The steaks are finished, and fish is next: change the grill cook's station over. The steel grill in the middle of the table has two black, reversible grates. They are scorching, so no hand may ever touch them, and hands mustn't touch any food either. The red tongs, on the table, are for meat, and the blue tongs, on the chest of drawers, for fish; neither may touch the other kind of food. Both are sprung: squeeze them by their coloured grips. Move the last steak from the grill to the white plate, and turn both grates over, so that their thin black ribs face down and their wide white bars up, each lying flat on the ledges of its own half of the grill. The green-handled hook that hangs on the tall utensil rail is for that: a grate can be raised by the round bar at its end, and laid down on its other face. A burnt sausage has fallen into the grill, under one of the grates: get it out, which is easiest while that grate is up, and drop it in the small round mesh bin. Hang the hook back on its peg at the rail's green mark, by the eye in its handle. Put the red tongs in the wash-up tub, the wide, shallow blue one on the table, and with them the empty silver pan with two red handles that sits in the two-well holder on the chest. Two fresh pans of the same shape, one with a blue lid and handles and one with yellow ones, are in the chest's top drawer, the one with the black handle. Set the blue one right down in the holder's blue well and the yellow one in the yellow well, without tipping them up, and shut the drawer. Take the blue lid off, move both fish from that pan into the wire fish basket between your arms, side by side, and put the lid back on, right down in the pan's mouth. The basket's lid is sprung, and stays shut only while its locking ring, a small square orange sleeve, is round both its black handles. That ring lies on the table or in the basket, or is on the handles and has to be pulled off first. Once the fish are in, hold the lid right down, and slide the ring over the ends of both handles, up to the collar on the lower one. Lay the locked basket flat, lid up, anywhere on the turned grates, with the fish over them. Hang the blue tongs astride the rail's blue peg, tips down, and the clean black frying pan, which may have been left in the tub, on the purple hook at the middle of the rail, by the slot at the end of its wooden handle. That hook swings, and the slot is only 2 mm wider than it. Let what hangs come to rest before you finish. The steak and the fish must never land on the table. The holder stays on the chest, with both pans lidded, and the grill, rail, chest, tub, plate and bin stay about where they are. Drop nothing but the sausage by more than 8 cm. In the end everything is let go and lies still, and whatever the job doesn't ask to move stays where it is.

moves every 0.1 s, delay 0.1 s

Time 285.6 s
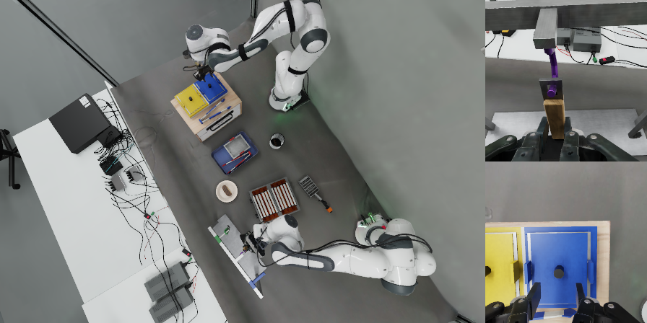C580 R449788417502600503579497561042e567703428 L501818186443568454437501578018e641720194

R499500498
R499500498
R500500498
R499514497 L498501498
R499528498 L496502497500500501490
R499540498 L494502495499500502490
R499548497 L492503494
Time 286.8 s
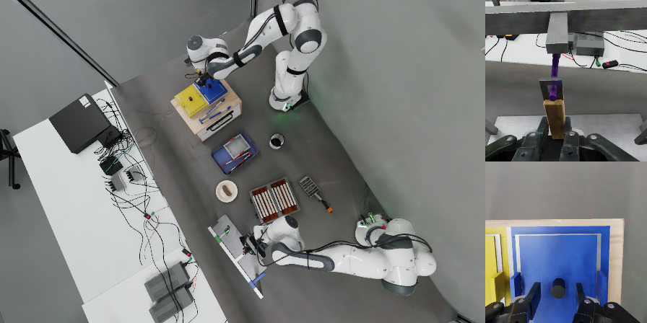C580 R449804417504600502579495561042e562703427 L501818183442566452436501577018e641721193

R502510498 L478503494499501502490
R502506498 L476502494
R501504498 L474501494
R501504498499499502460 L476501497
R501504498499499502460 L478501499
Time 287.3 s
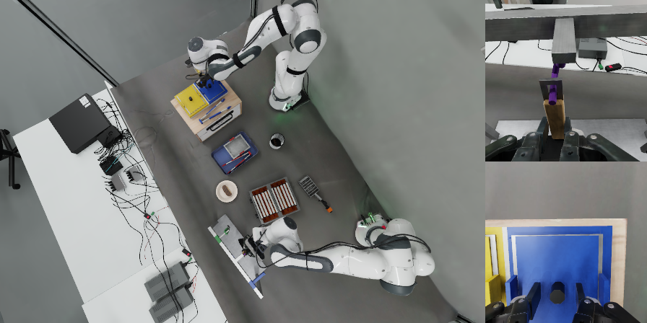C580 R449806417504600502579495561040e561703427 L499818180442565450436501576018e640722193

R502504497499499502460 L481501501
R502504497499499502478 L483501502
R502504497500499501483 L484501502
R502504497500499501483 L484501502
R502504497500499501483 L484501502
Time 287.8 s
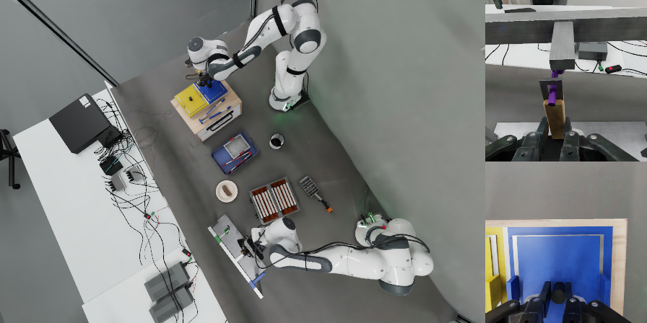C580 R449806417504600502579496562017e561703427 L498818180442565450435501576018e638723193

R502504497 L485501502
R502504497 L488501502
R502504497 L493502502
R502504498 L498502501
R502504498 L503504502
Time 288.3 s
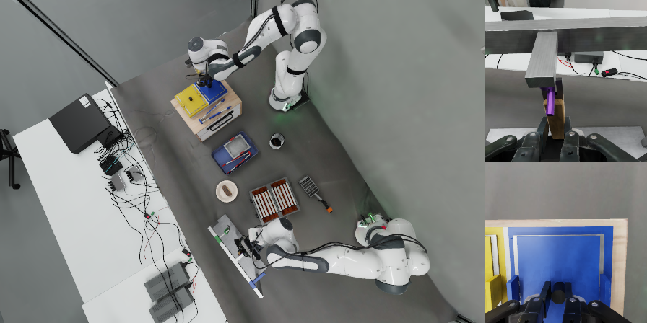C580 R448806416504600502578496562017e561703427 L493818180441564451437500577018e636725193

R503504498 L507506503500500500490
R503504498 L509508504
R503504498 L511510505500500501490
R503504498 L513510505
R503504498 L515510504
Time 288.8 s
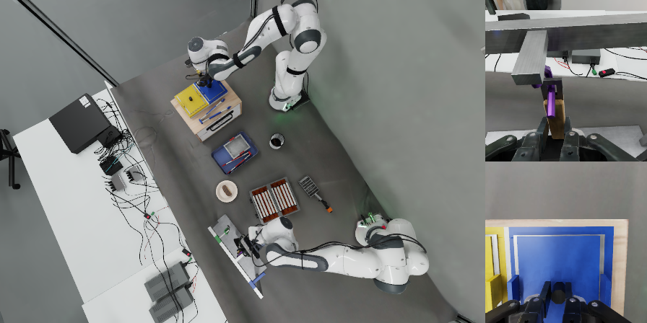C580 R448806416504600502578496562017e561703427 L493818182439562451438501579018e636725193

R503504498 L516509503501498501490
R503504498 L517508502
R503504498 L516507501
R503504498 L516506500
R503504498 L515504498501497500490
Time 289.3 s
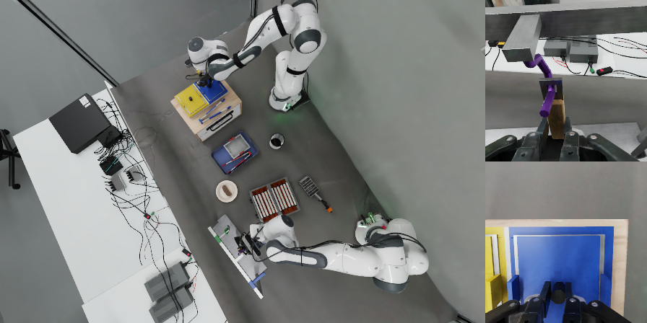C580 R448806416504600502578496562017e561703427 L494820184438562451439501579018e636725194

R503504498 L514503497501497500490
R503504498 L514503497501497500490
R503504498 L514503497501497500490
R503504498 L514503497501497500490
R503504498 L514503497501497500490
R503504498 L513502497
R503504498 L513501498
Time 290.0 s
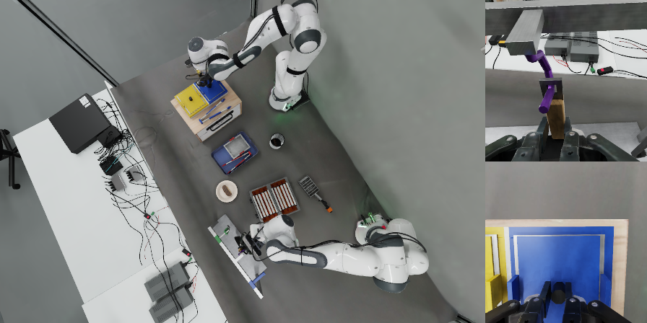C580 R448806416504600502578496562017e561703427 L495821184439562451438500578018e636725194

R503504498 L510501498
R503504498 L507500498
R503504498 L504500499
R503504498 L503499499
R503504498 L502499499
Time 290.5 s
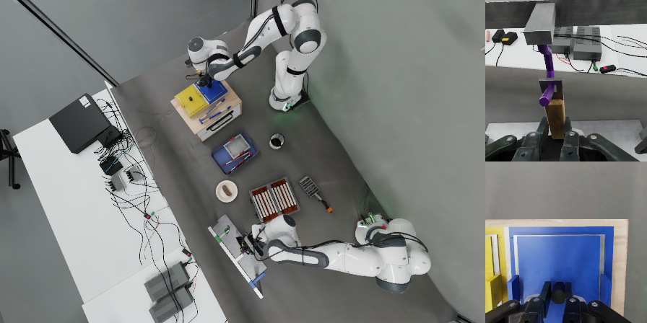C580 R448806416504600502578496562017e561703427 L497821183439562451437500578018e637724194

R503504498 L502499499
R503504498 L502499499
R503504498 L502499500
R503504498 L502499500
R503504498 L502499500
R503504498
R503504498
R503504498
R503504498
R503504498
R503504498
R503504498
R503504498
R503499498 L500500500500500500523
R503494498 L500500500500500500523
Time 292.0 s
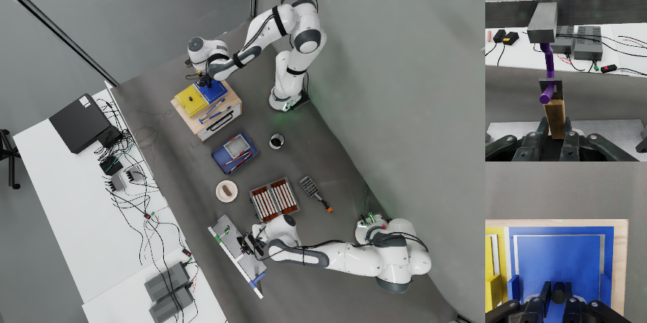C580 R448806416504600502578496562017e561703427 L498821183440562450437501577018e638723194

R503490498 L500500500500500500523
R503485498 L499500500500500500515
R503479498
R503474499
R502463499
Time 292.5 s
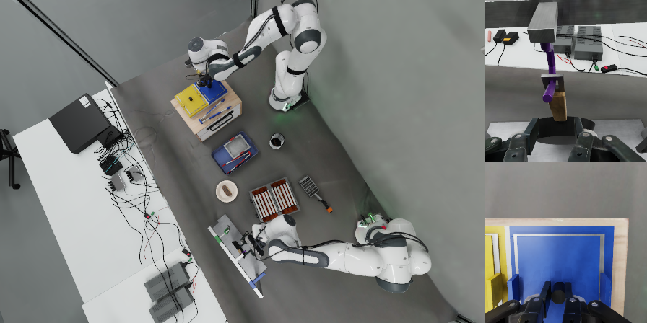C580 R448805416503600502578496562017e562703427 L498821183440562450437501577042e638723194

R502454500
R499455487 L505493505
R496459473 L511487509
R493471460 L515484512
R492481453 L518483513
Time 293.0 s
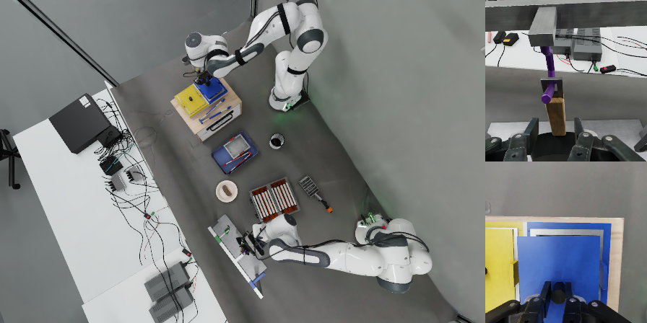C580 R447794410502600502577497564017e563703427 L499819185439562450437501578042e639722195

R489489452 L518485512
R490493466500503499490 L515491509
R487495466500503498490 L514492508
R485495464500503499490 L515493509
R483494457500504499490 L515492510
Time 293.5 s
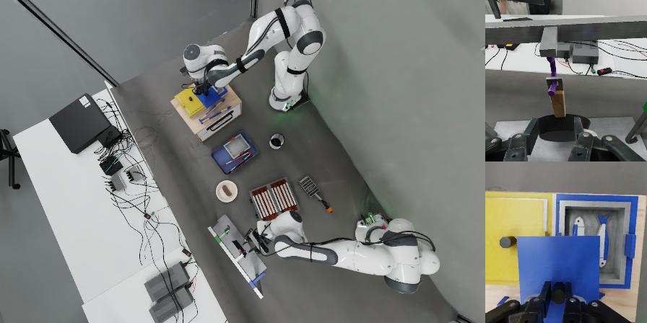C580 R445793396502600502576497565017e560703424 L503813188438560450438501578042e644718196

R485493465500504499490 L513494509502499498500
R484493463500503499490 L514493509502499498500
R483494461500503499490 L515492509502499498500
R482493456499503499490 L516491510502499498500
R485493464500503499490 L514493509
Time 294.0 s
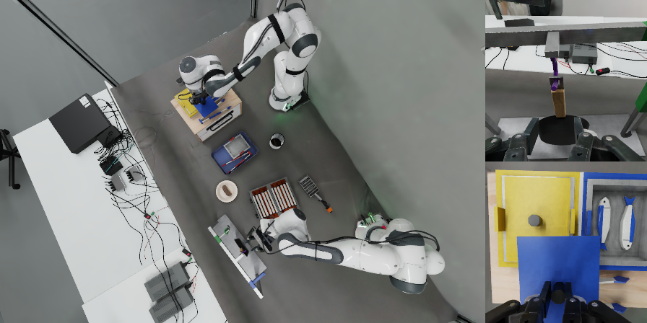C580 R442793381502600502576497565017e553703421 L507810191438560450438500578042e648715197

R485494463500503499490 L517495507502501496500
R485494461500504499490 L520496505503502495500
R484493456500504499490 L524497504503504494500
R486493465500503499490 L519497503503504494500
R486493463500503498490 L523500501505508492500
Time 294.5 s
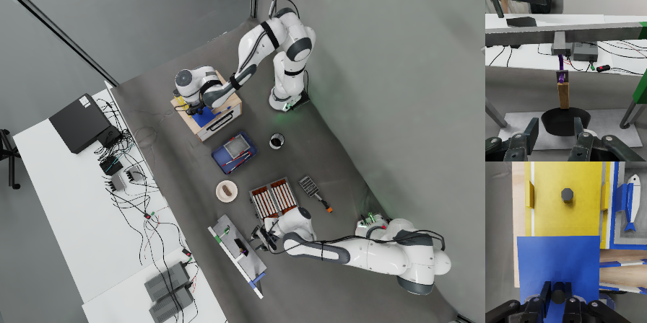C580 R438794367501600502576498564017e546705416 L513807192439562451438501579042e654712197

R485493462500503498490 L527502498506510490500
R484493457500504498490 L531504495507513489500
R487493465500504498490 L525502494505510491500
R486494463501503498490 L527501494506511491500
R485494461501503499490 L529501496506512491500
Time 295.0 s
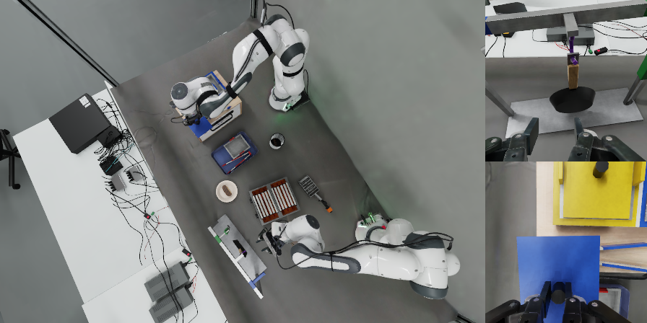C580 R435794353502600501576498564017e538707411 L522809190442571460447503585042e661708195

R483493456501503499490 L532502497507514490500
R486493466501503499490 L525500497505511492500
R485494466502503499490 L526499495505512493500
R483494465502503500490 L528499496505513492500
R481494460502503500490 L531500496506514491500
